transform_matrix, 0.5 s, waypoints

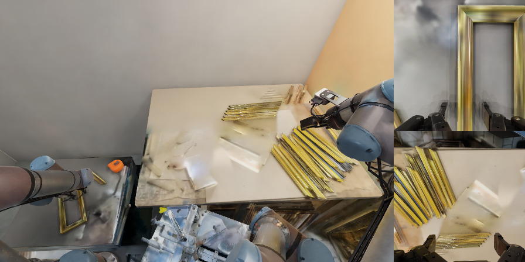R 379 -453 432, 49 0 -87, 0 100 0, 88. L 358 630 -21, 0 0 -100, -46 89 0, 54. Camera -64 -16 940, 66 -1 -75, -3 -100 -2
right matrix: -0.873 0.000 0.488 0.379 0.000 1.000 0.000 -0.453 -0.488 0.000 -0.873 0.432; gripper: 0.088
left matrix: -0.886 -0.464 -0.003 0.358 -0.464 0.886 -0.003 0.630 0.004 -0.001 -1.000 -0.021; gripper: 0.054

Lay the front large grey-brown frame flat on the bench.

left matrix: -0.885 -0.465 0.000 0.358 -0.465 0.885 -0.002 0.630 0.001 -0.002 -1.000 0.038
